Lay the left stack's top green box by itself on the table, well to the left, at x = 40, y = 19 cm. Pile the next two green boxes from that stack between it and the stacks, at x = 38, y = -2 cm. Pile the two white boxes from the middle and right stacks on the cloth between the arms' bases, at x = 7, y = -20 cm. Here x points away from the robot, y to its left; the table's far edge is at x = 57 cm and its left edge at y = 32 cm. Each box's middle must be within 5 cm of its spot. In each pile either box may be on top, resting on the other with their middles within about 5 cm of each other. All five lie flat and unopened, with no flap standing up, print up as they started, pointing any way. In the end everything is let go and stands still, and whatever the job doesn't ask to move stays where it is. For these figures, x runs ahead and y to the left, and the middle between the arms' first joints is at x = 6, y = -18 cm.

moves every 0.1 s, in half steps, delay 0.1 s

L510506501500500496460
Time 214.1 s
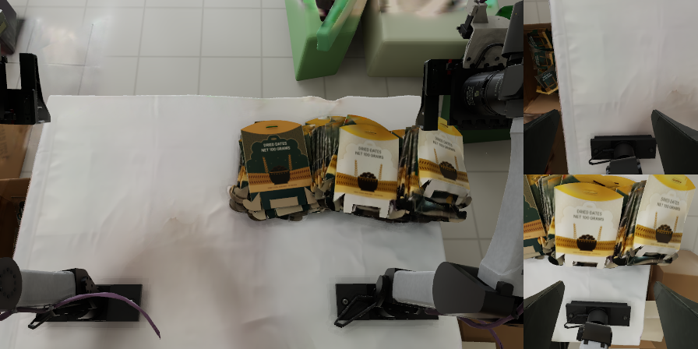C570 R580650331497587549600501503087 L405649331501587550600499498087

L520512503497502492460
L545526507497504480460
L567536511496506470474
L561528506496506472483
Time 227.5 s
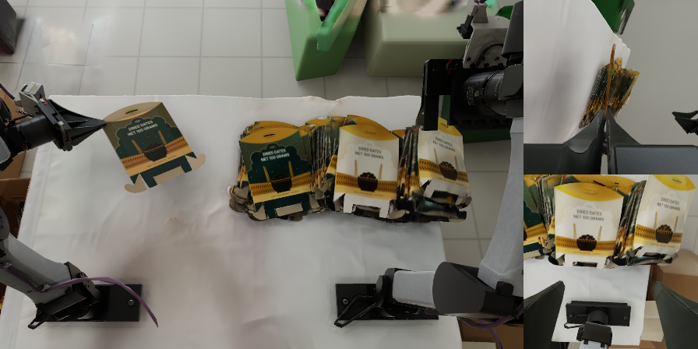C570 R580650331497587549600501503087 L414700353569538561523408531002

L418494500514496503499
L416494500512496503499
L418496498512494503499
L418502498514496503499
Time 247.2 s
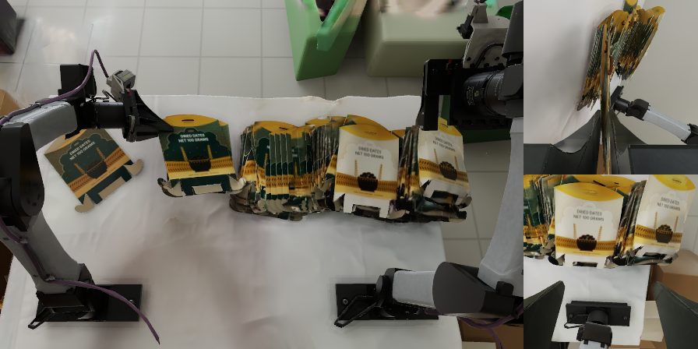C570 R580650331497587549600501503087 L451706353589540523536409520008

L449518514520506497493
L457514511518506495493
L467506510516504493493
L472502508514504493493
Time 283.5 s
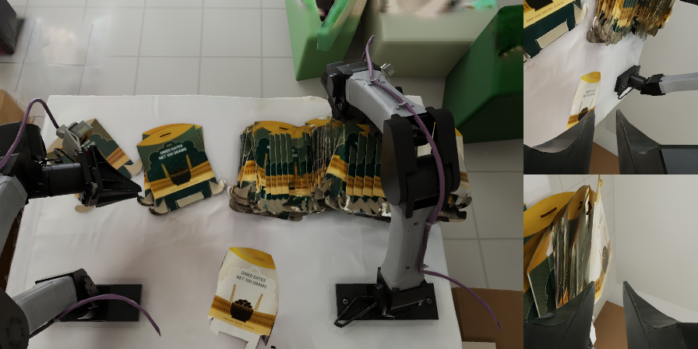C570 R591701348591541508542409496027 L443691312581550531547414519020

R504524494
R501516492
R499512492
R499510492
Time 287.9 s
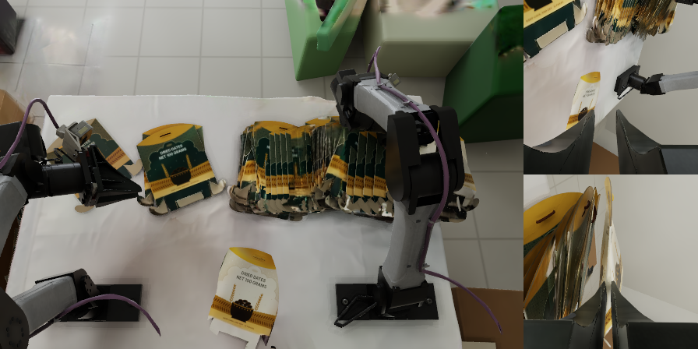C570 R597704346591540505540408504004 L443691312581550530547414519020

R465376514509482489497
R445396510515474489497
R430418503517468489497
R440436500515470489497
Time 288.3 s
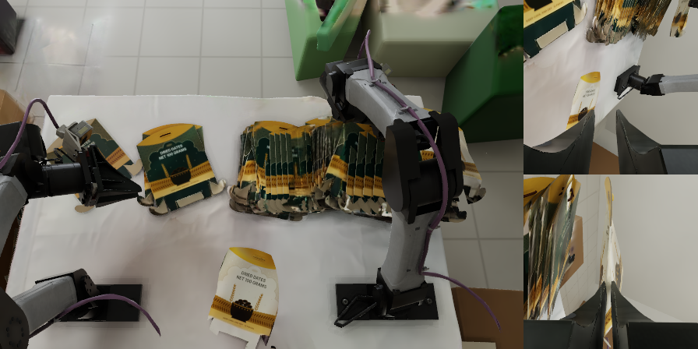C570 R589693346591540511539409510004 L443691312581550530547414519020

R439450492511470487497
R439456486511470487497
R433458487511468487497
R429458485513464489497
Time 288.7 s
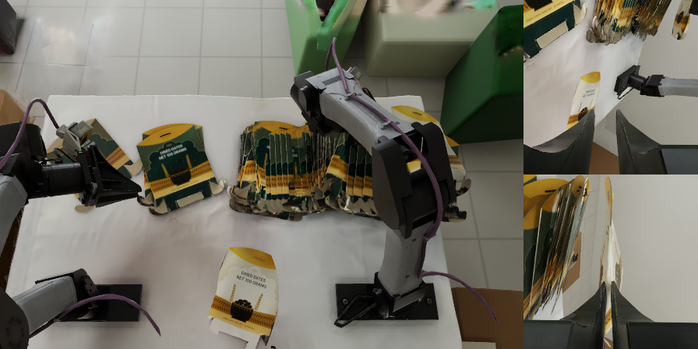C570 R576690345588540526537408516004 L443691312581550530547414519020

R429458485515464489497
R433458487515466489497
R431460487517464491497
R430460481515464491497
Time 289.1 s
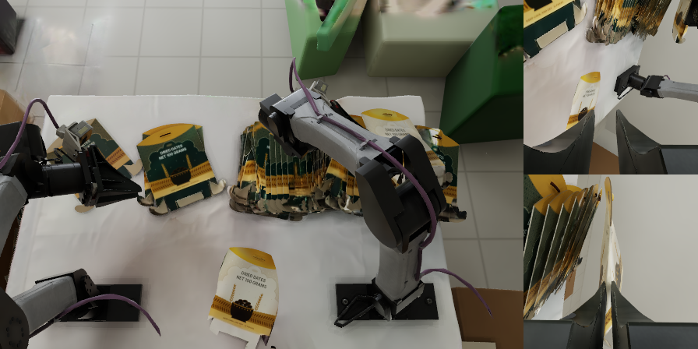C570 R562690341582539541533408522004 L443691312581550530547414519020

R432458481517464491497
R432458479518464493497
R434458475518462493497
R440458474518464493497
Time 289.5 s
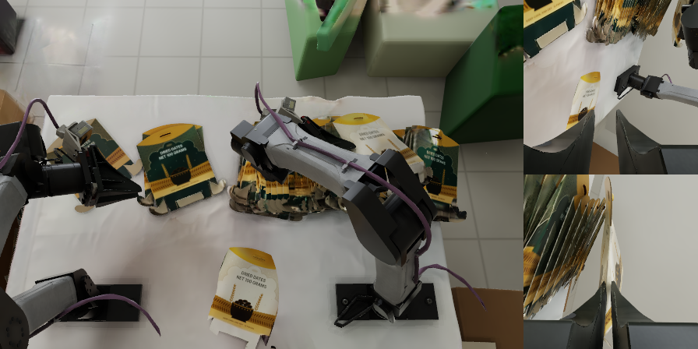C570 R547689336572539558527408528004 L443691312581550530547414519020

R440458470518462495497
R439460466518460495497
R444460468518462497497
R443460466516462497497
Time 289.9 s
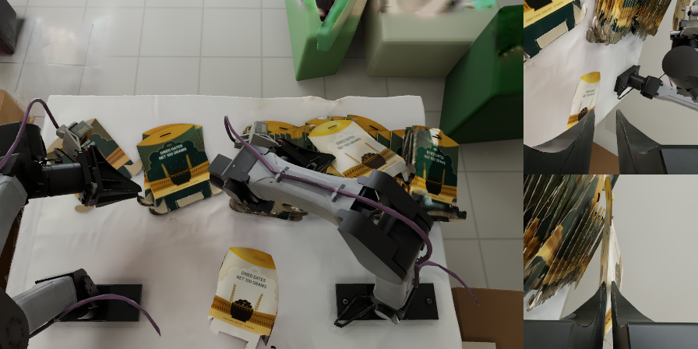C570 R537689330561538569522408532004 L443691312581550530547414519020

R445460460516462497497
R449462461516464497497
R449464457516462499497
R451464453516460501497
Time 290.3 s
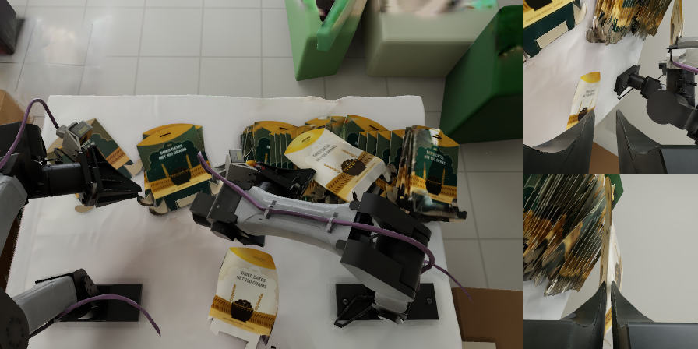C570 R526688321546538580515408535004 L443691312581550530547414519020

R455464455516462501497
R456466451516462501497
R458470447516460501497
R463472454516464503497
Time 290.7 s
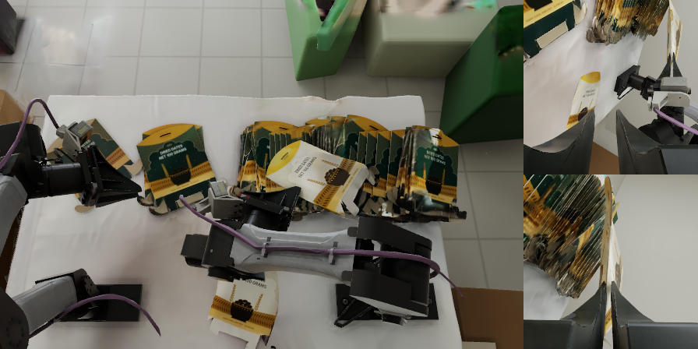C570 R518688310529538588506408538004 L443691312581550530547414519020

R466474450514462505497
R468478444515460507497
R473476452514464505497
R474480450512462503497
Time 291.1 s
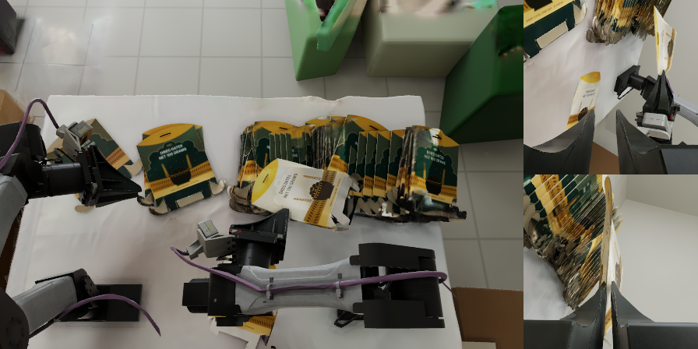C570 R513689301513538592502408538004 L443691312581550530547414519020

R476484444512460505497
R480480449512462503497
R482484447512462503497
R484490443510460503497
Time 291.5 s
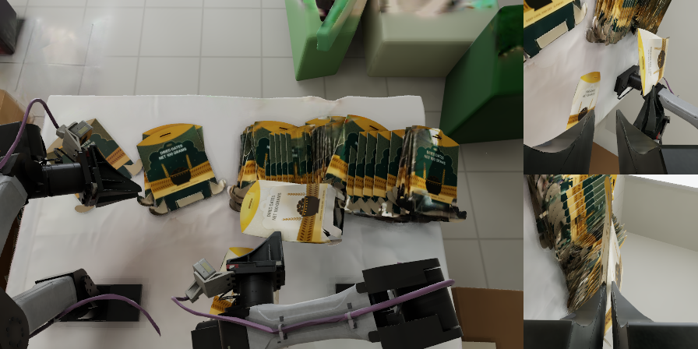C570 R509691290496538592496408538004 L443691312581550530547414519020

R486488449510464503497
R490490445510464503497
R490494441508462503497
R490496445506464506497
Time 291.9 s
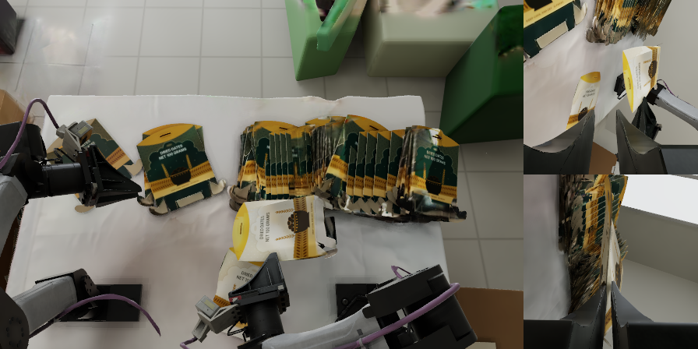C570 R507694279478539590488408537004 L443691312581550530547414519020

R490496443506464506497
R490498439506462506497
R490498443508464505497
R484504445508468503497
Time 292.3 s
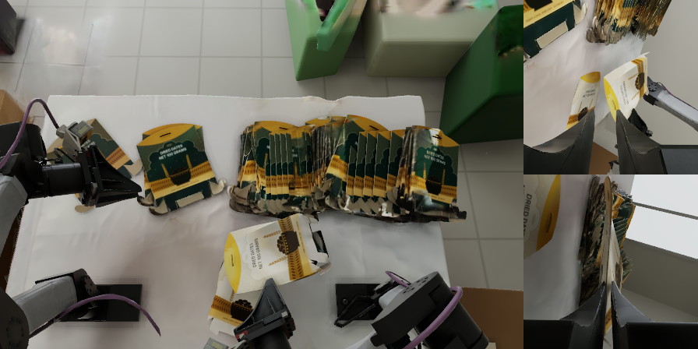C570 R506699266459540582482409536004 L443691312581550530547414519020

R476512444508472503497
R479510455512478501497
R473516460514482501497
R463516458510486505497
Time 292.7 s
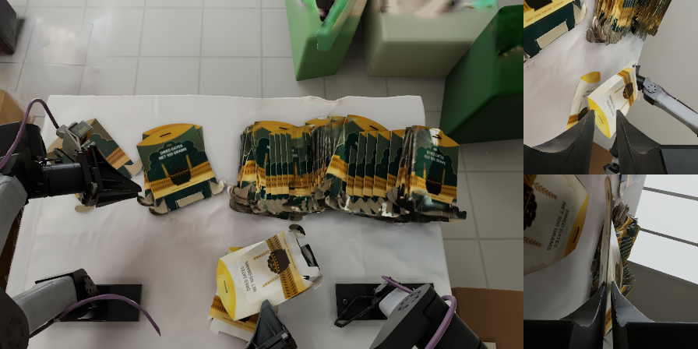C570 R504703258452541577477409534004 L443691312581550530547414519020

R465504464508488505497
R464500468509490507497
R462500471509492507497
R462504471509494507497
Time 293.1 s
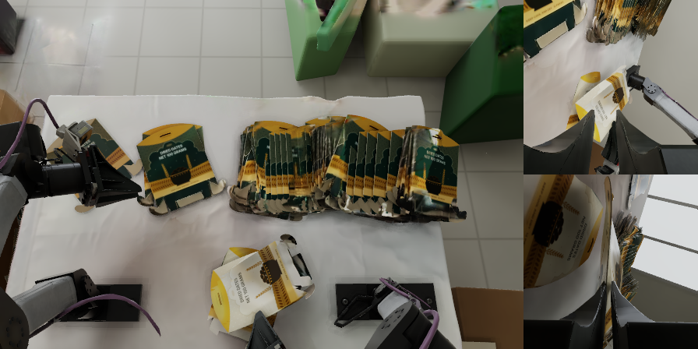C570 R500708253450541576476409534004 L443691312581550530547414519020

R468500474509494507497
R470494478509494509497
R473492480507494510497
R473492482507494512497
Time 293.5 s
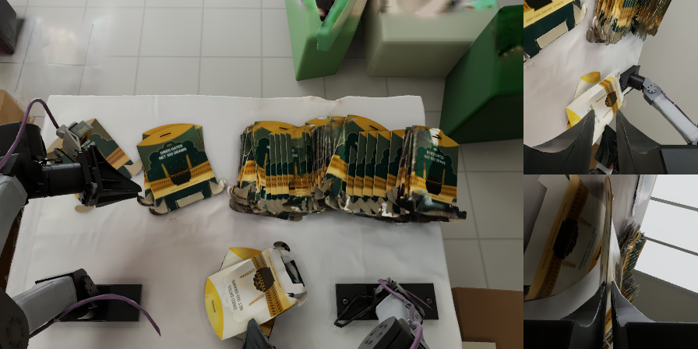C570 R497712250450541576474409532004 L443691312581550530547414519020

R475490482507494512497
R475490482507494510497
R475490482507494512497
R477490484507494510497
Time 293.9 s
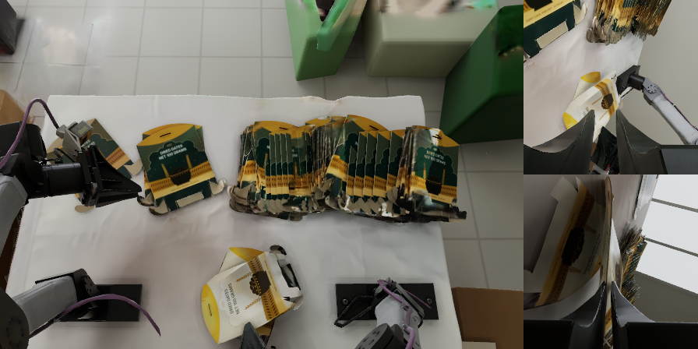C570 R495713248450541576474409532004 L443691312581550530547414519020

R481488487507494510497
R485488489505496510497
R485486489505496510497
R485486491505496510497
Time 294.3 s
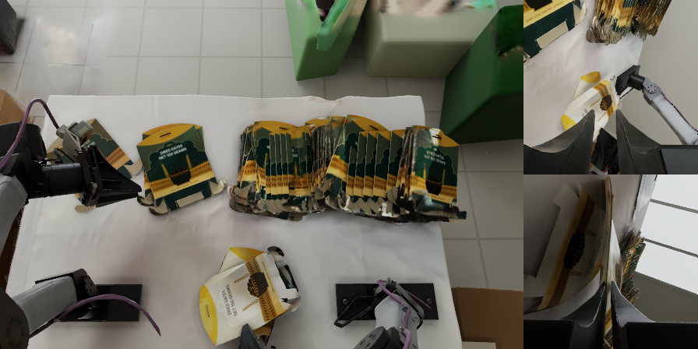C570 R494714248449540576475408531004 L443691312581550530547414519020

R487486491503496510497
R490486495505496508497
R490486497505496508497
R492488499504498506497
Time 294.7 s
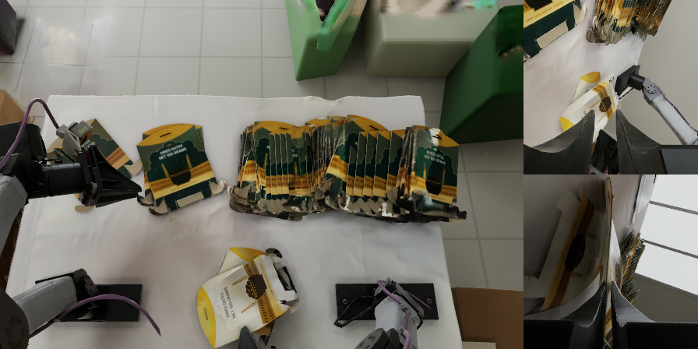C570 R493713247448539576476408531004 L443691312581550530547414519020

R496490500
R498494500
hold
hold
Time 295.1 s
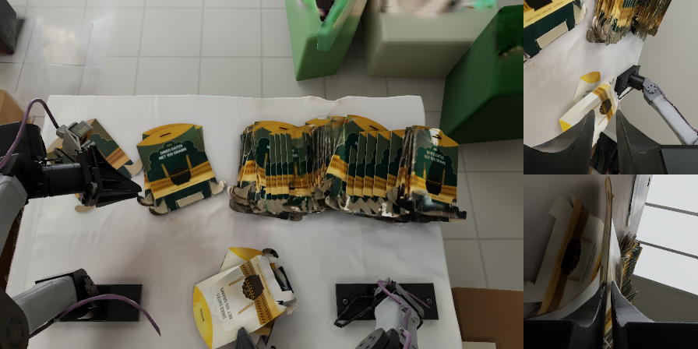C570 R492712246446537576478407530004 L443691312581550530547414519020

hold
hold
R502502502500500500521
R502502502500500500521
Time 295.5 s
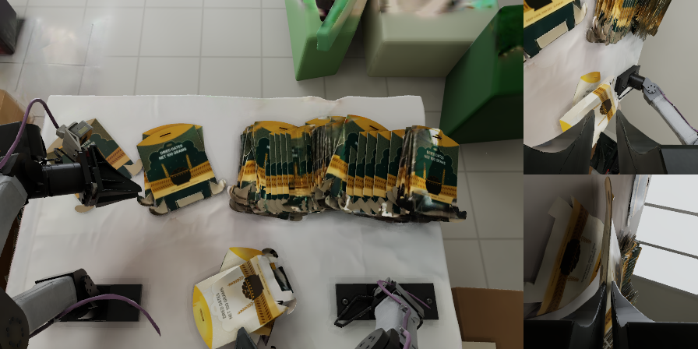C570 R492712246446537576478407530008 L443691312581550530547414519020

R502502502500500500516
hold
hold
hold
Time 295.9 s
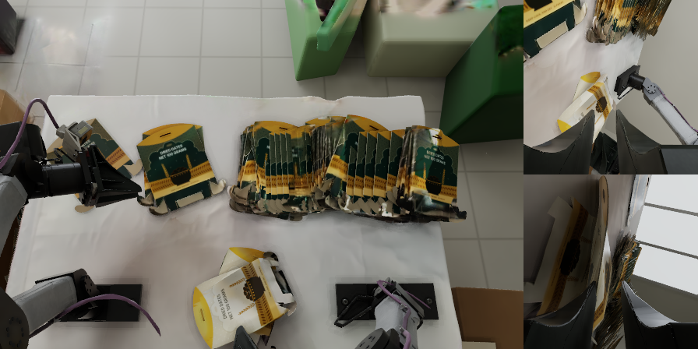C570 R492712246446537576478407530024 L443691312581550530547414519020

R504518498
R508534495
R513544489
R517546487
R524526472
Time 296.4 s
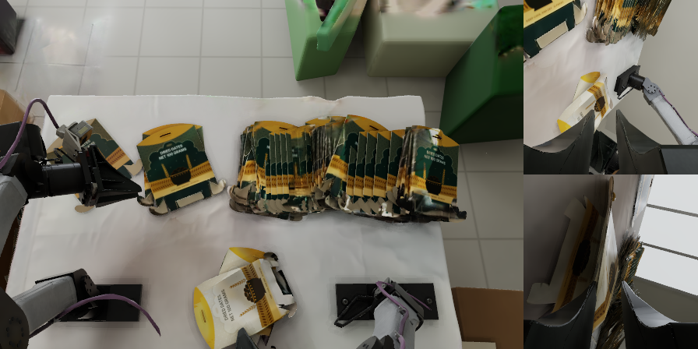C570 R494717245445536576478407528024 L443691312581550530547414519020

R531504460
R523476456486504501500
R515460461478506504500
R512428473474506496500
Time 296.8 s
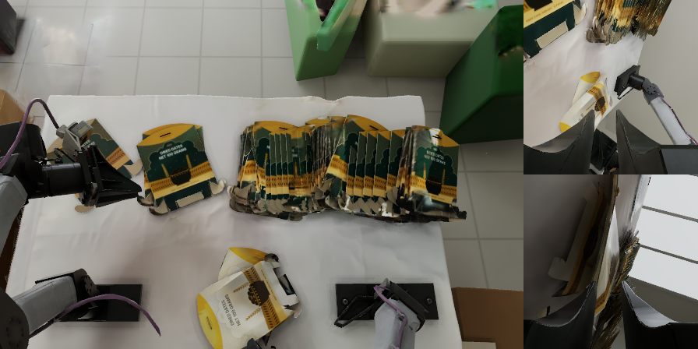C570 R499715240446535576473407525024 L443691312581550530547414519020

R508398475467506492500
R504398476468504494500
R505418482473502492500
R507458489483502489500
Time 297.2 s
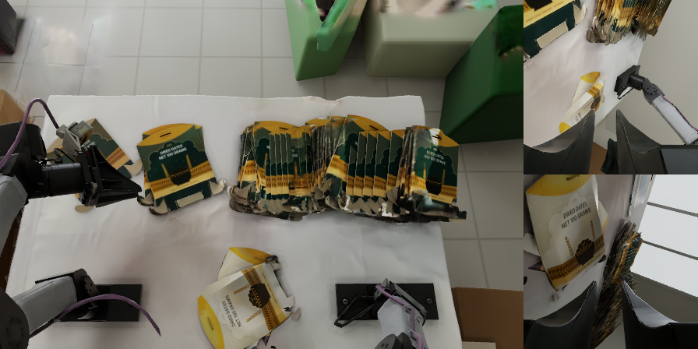C570 R499700237448545572474411537024 L443691312581550530547414519020

R506480494489500491500
R504488496491500493500
R502486496492500495500
R502486496492500497500
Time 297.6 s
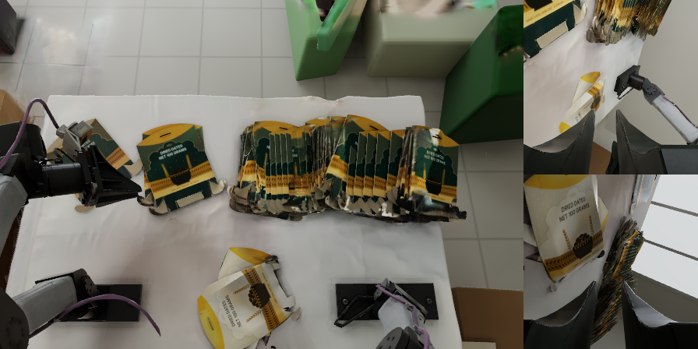C570 R500700237450548572471412538024 L443691312581550530547414519020

R500486496492500499500
R498486498494500500500
R498490498
R500496500
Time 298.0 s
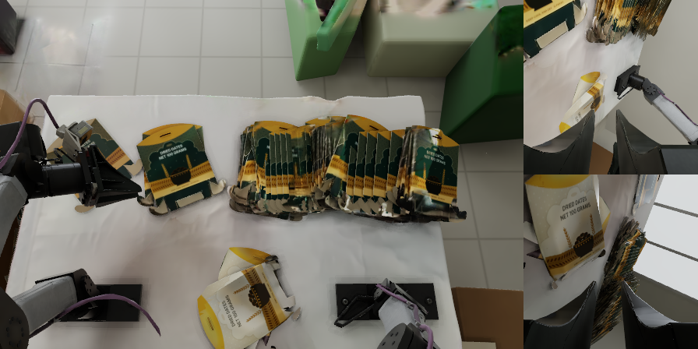C570 R500698236449550570470414541024 L443691312581550530547414519020

hold
hold
hold
hold
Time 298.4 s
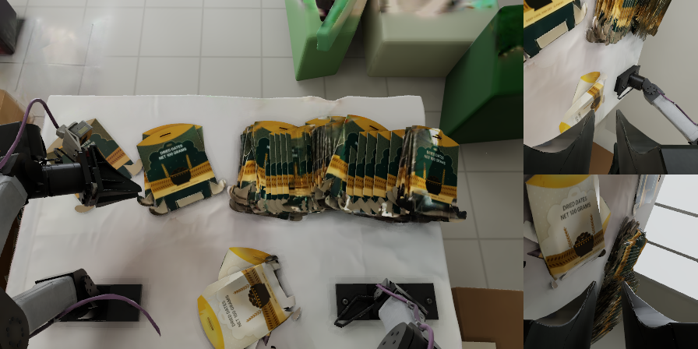C570 R500698236450551570470414541024 L443691312581550530547414519020

hold
hold
hold
hold
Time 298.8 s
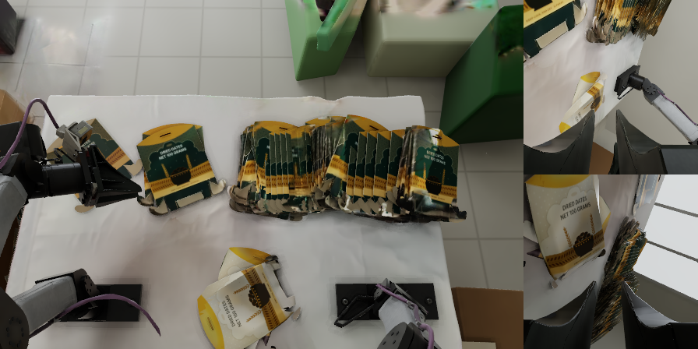C570 R500698236450551570470414541024 L443691312581550530547414519020

hold
hold
hold
hold
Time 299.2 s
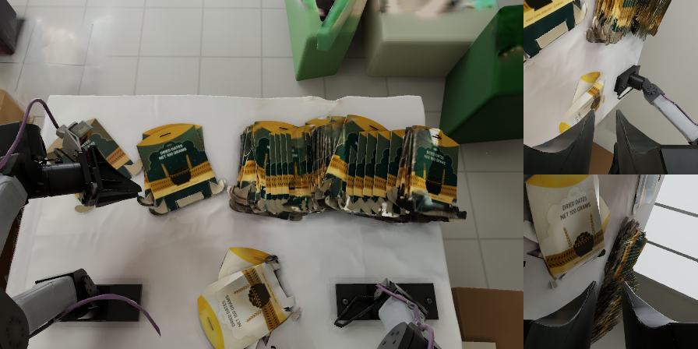C570 R500698236450551570470414541024 L443691312581550530547414519020

hold
hold
hold
hold
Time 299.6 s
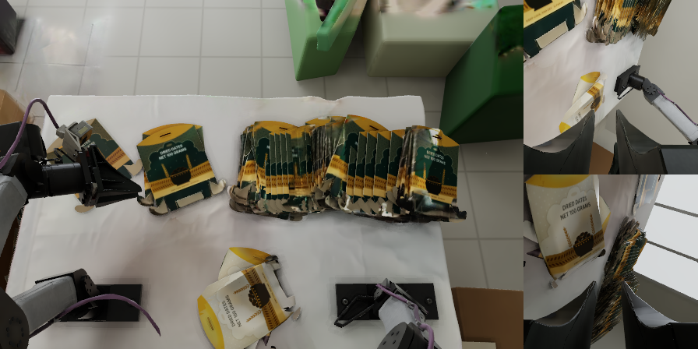C570 R500698236450551570470414541024 L443691312581550530547414519020

done
